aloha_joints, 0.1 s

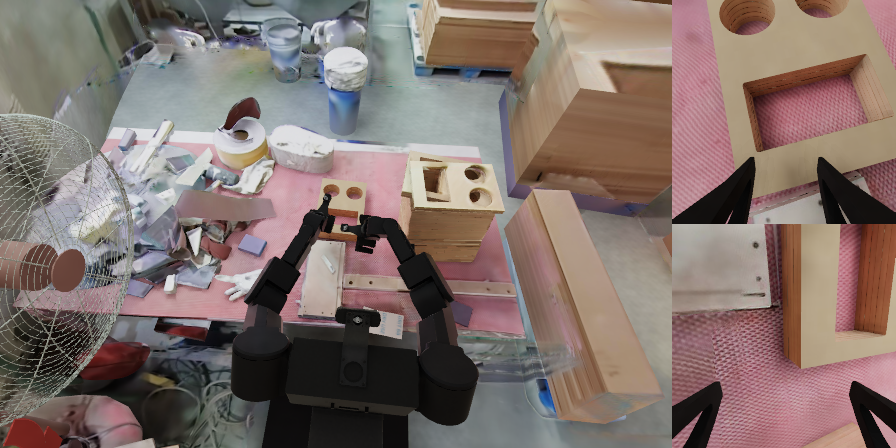R joints -54 6 42 -54 -8 56 56, 588 -18 93, 35 22 -91, 94 -4 35, 95. L joints 44 -11 -32 62 28 6 -58, 644 129 98, 60 -17 -78, -27 -96 0, 47. Camera -183 37 1282, 57 3 -82, 10 -99 3
[0.765, -0.188, -0.557, 1.076, 0.492, 0.102, -1.014, 0.47, -0.949, 0.100, 0.739, -0.935, -0.147, 0.986, 0.977, 0.95]

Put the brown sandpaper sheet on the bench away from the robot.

[0.715, -0.247, -0.573, 1.209, 0.512, 0.038, -1.068, 0.48, -0.874, 0.162, 0.679, -1.102, -0.262, 1.002, 1.126, 0.96]
